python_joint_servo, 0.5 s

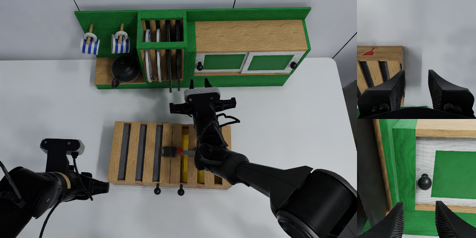R joints 41 120 -62 53 -52 -32, 474 -71 143, 97 4 -25, 4 -100 1, 31. L joints -26 75 -45 4 54 -22, 227 217 161, 18 -2 -98, 9 100 0, 33. Camera 137 -3 799, 35 -1 -94, -5 -100 0
right.servo_j([0.718, 2.095, -1.084, 0.931, -0.905, -0.550])
right.gripper.move(0.031)
left.servo_j([-0.446, 1.312, -0.784, 0.074, 0.938, -0.382])
left.gripper.move(0.033)

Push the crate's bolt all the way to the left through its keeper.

right.servo_j([0.715, 2.087, -1.072, 0.927, -0.924, -0.528])
right.gripper.move(0.030)
left.gripper.move(0.034)
